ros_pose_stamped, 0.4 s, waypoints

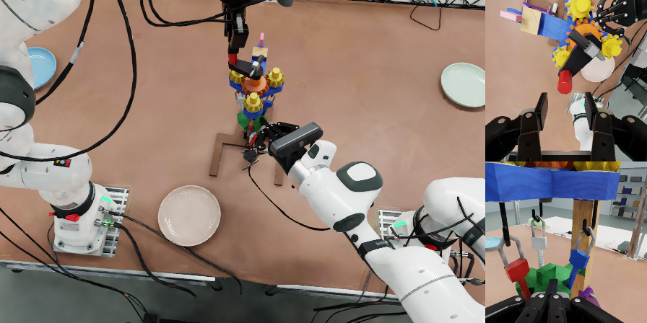R 190 -8 316, 80 55 -26, 56 -83 0, 1. L 235 78 567, -5 9 -99, -97 -25 3, 46. Camera -283 21 1153, 39 2 -92, 8 -100 1
right_pose: {position: {x: 0.1896, y: -0.0082, z: 0.3163}, orientation: {x: -0.758, y: -0.232, z: -0.582, w: 0.181}}
right_gripper: {position: 0.0005}
left_pose: {position: {x: 0.2354, y: 0.0779, z: 0.5670}, orientation: {x: -0.789, y: 0.612, z: 0.047, w: 0.019}}
left_gripper: {position: 0.0460}

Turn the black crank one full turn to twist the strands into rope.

right_pose: {position: {x: 0.1896, y: -0.0079, z: 0.3164}, orientation: {x: -0.758, y: -0.232, z: -0.582, w: 0.181}}
right_gripper: {position: 0.0000}
left_pose: {position: {x: 0.2379, y: 0.0730, z: 0.5396}, orientation: {x: -0.787, y: 0.616, z: 0.035, w: 0.029}}
left_gripper: {position: 0.0458}
